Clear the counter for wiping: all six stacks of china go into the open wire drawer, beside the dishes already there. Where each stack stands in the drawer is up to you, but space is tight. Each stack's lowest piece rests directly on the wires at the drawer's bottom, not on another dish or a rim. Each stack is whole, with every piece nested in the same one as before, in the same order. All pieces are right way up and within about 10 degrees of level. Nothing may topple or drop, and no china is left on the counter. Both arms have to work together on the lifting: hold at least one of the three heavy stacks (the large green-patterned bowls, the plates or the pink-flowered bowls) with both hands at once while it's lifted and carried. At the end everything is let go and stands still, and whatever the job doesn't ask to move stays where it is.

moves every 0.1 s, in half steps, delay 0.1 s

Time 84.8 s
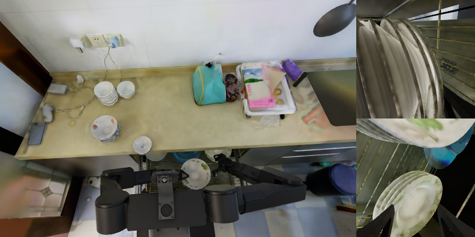C563 R557804328461578549447437557057e621709279 L508818301587550500450587501071e400756294

R417440456500462502500
R417440456500460502500
R421436456500462502495
R419432460500462502495
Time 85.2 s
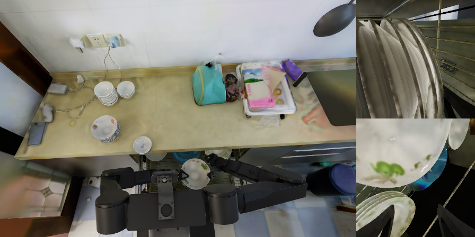C563 R541791324448576539434436539056e621707281 L508818301587550500450587501071e400756294

R415428460500460504500
R410424464502460506500
R402424467501460508500
R402422471501462510500
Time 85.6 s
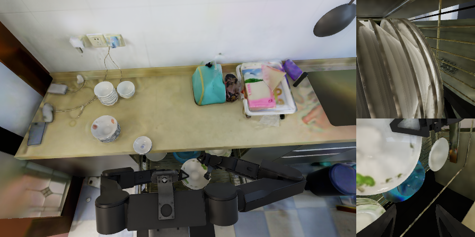C563 R527777319440575526427435520052e620706286 L508818301587550500450587501071e400756294

R411430480501466508500
R421438486502472506500
R437454490500478506500
R451466489498482506500
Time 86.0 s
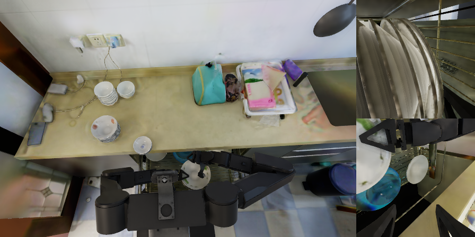C563 R513765318433573515427432505052e616709294 L508818301587550500450587501071e400756294

R477490486496492500500
R489500487
R495508484494498500500
R497508486494498500500
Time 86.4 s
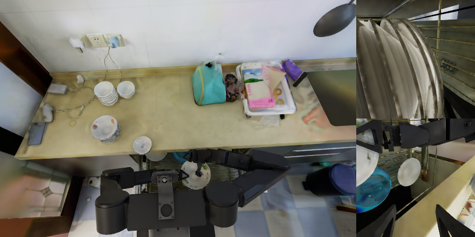C563 R507759318431571511428430499052e613710299 L508818301587550500450587501071e400756294

R497510486
R499510486
R497510488
R499506492
